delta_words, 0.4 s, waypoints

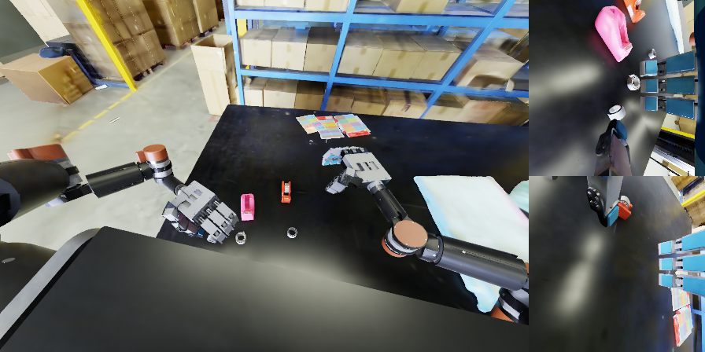R 255 530 399, -16 98 9, -40 1 -92, 99, tips -100 -46 146, -136 -163 144, -108 -182 141, -80 -198 138. L -191 588 215, 25 96 -10, 96 -26 -11, 43, tips -101 63 137, -101 118 136, -75 135 136, -45 145 129. Base. Head 12 52. Camera 650, -1 78 62, 100 1 0

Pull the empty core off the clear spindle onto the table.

R right 0 open 2t500500500i500500500m500500500r500500500 L left 2 down 9 tipnear 1 open 3t500500500i500500500m500499500r500499500 B500500502
